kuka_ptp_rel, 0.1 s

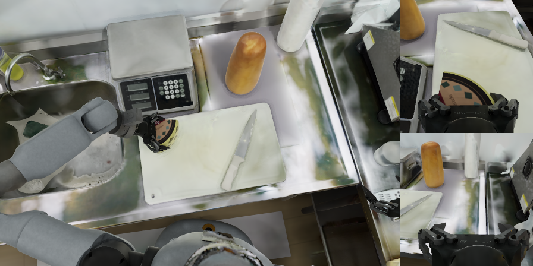R joints -142 47 112 122 55 -32 -48, 309 -450 477, 76 32 -57, 40 -92 0, 102. L joints 147 11 -89 -110 -49 21 43, 406 193 323, 15 -59 -79, -97 -22 -2, 92. Camera 87 41 1405, 30 4 -95, 13 -99 0

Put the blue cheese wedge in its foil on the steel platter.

L: PTP_REL {A1 -0.61, A2 -0.26, A3 -0.36, A4 -0.26, A5 -0.06, A6 0.66, A7 0.60}
L: GRIP(51.8)
